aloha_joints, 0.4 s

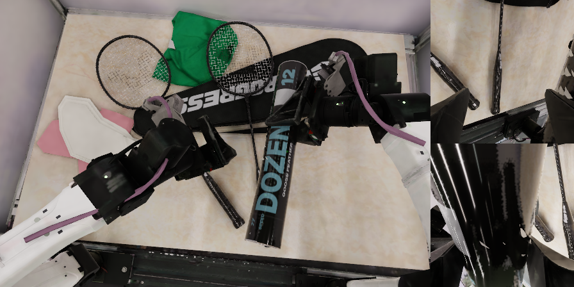R joints 9 102 87 -51 -44 34, 352 -115 205, 17 74 -65, -19 -63 -76, 63. L joints -42 80 63 -28 -1 -66, 274 23 193, 53 -46 -71, 22 -73 64, 86. Camera 149 3 776, 25 3 -97, 10 -99 -1
[-0.737, 1.403, 1.107, -0.482, -0.018, -1.154, 0.99, 0.162, 1.777, 1.518, -0.882, -0.772, 0.595, 0.73]

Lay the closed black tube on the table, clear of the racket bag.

[-0.886, 1.533, 1.199, -0.715, -0.317, -1.349, 1.00, 0.034, 1.708, 1.426, -1.034, -0.554, 0.521, 0.26]
